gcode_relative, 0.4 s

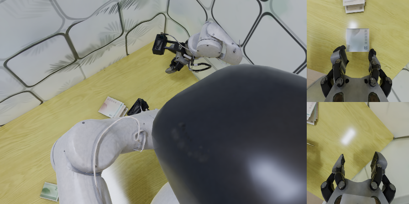R 509 -250 97, 38 34 -86, 67 -74 0, 83. L 334 -58 87, 39 18 -90, 40 -92 -1, 63. Camera 114 87 1049, 29 -19 -94, -55 -84 0

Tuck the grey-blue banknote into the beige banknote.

T1 G91 G1 X0.0 Y0.0 Z0.0 A0.0 B0.0 C0.0 S83.6
T2 G91 G1 X18.6 Y10.2 Z-14.0 A-0.2 B0.1 C2.8 S58.4
